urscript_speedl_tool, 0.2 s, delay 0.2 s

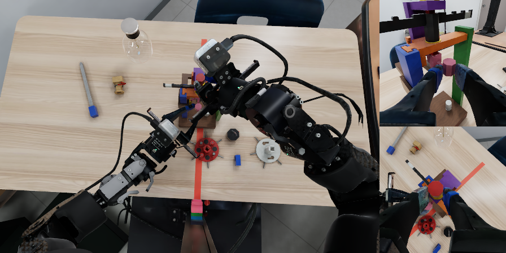R 26 474 202, -48 70 53, 74 -1 68, 17. L 18 570 169, 69 -4 72, 72 5 -69, 16. Camera 762, 0 98 22, 100 0 0

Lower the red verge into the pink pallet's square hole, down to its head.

speedl(in_tool([-0.002, 0.000, 0.009, 0.00, 0.00, 0.00]), a=5) # right
rq_move(255) # right
speedl(in_tool([0.000, 0.000, 0.000, 0.00, 0.00, 0.00]), a=5) # left
rq_move(255) # left
